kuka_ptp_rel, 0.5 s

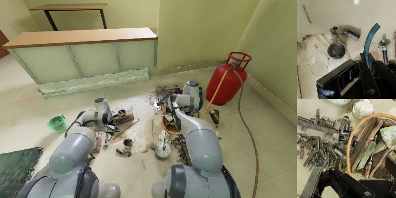R joints 0 -20 -16 -125 -9 108 56, 440 -370 364, 4 -5 -100, 94 35 2, 88. L joints 4 -18 -4 -138 -3 111 7, 396 198 252, -16 -2 -99, 9 99 -4, 11. Camera -85 -66 1115, 70 -4 -71, -7 -100 -1

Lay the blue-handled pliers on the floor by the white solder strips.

R: GRIP(88.0)
L: PTP_REL {A1 -5.86, A2 9.53, A3 -8.34, A4 -2.79, A5 -0.26, A6 15.90, A7 -6.22}
L: GRIP(0.0)
